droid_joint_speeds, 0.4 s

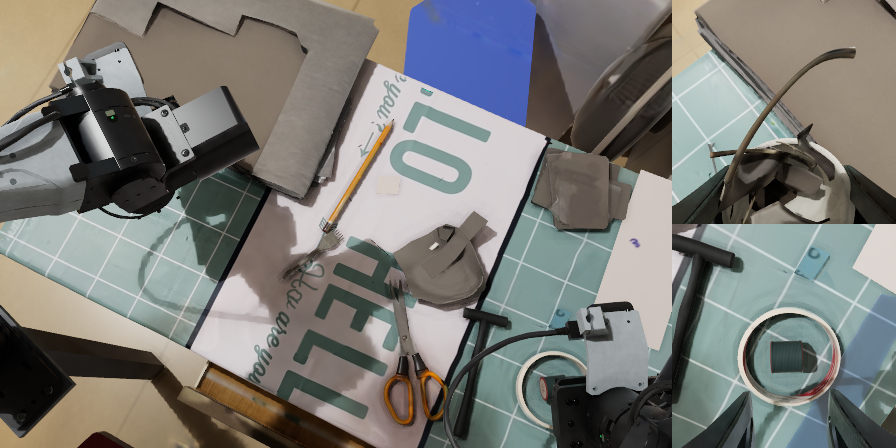R joints 12 112 90 -55 -9 -36, 407 -194 96, 17 20 -96, 76 -65 0, 39. L joints -18 90 63 -60 -35 -87, 290 316 117, 21 53 -82, 94 -35 0, 53. Camera 239 -16 826, 17 16 -97, 69 -73 0

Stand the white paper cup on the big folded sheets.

[0.00, 0.00, 0.00, 0.00, 0.00, 0.00, 0.61, 0.53, 0.40, 0.40, 0.36, 0.08, 0.64, 0.47]
